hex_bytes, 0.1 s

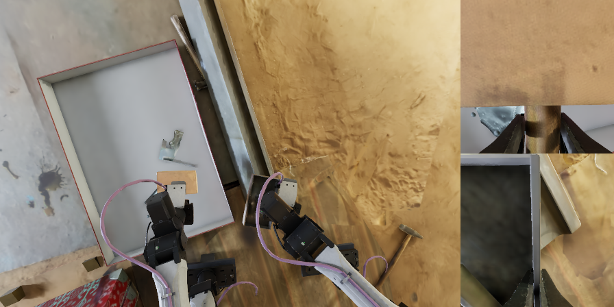R 199 700 -197, 0 100 7, 98 1 -19, 3. L -114 729 -200, -3 99 16, 100 3 1, 25. Camera 904, 8 100 -5, 100 -8 0

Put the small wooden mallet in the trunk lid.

7E57477FE809800791FFF7D875482880380A7EDFFF
